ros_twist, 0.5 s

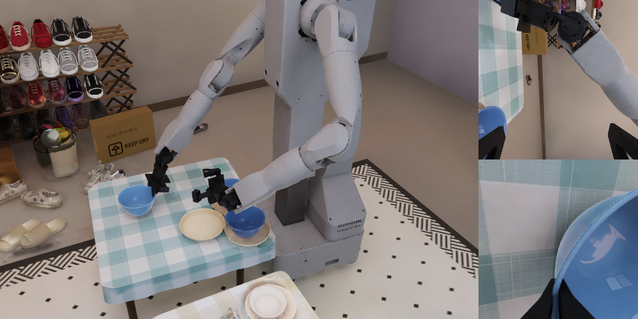R 665 -81 73, 32 3 -95, 94 9 32, 3. L 475 172 284, 21 -96 -18, 3 -18 98, 89. Base. Camera 825 1534 1343, -28 -78 -56, -94 34 0

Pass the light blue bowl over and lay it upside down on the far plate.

right_twist: {linear: {x: -0.016, y: 0.005, z: 0.040}, angular: {x: 0.03, y: 0.05, z: 0.01}}
right_gripper: {position: 0.000}
left_twist: {linear: {x: 0.000, y: 0.000, z: 0.000}, angular: {x: 0.00, y: 0.00, z: 0.00}}
left_gripper: {position: 0.090}
cmd_vel: {linear: {x: 0.000, y: 0.000}, angular: {z: 0.000}}
